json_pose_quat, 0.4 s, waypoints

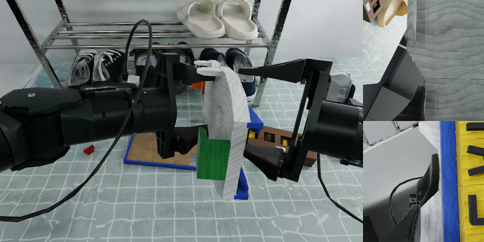R 212 -47 326, 48 86 -17, -43 6 -90, 93. L 253 -8 300, 41 -87 -26, 42 -7 90, 76. Camera 2 35 527, 69 0 -72, -1 -100 0
{"right": {"position": [0.212, -0.047, 0.326], "rotation": [0.645, -0.683, 0.342, -0.029], "gripper": 0.093}, "left": {"position": [0.253, -0.008, 0.300], "rotation": [0.608, 0.731, 0.309, 0.024], "gripper": 0.076}}

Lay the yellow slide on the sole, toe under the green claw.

{"right": {"position": [0.225, -0.096, 0.297], "rotation": [0.575, -0.746, 0.329, -0.062], "gripper": 0.094}, "left": {"position": [0.250, -0.002, 0.304], "rotation": [0.610, 0.731, 0.305, 0.026], "gripper": 0.050}}
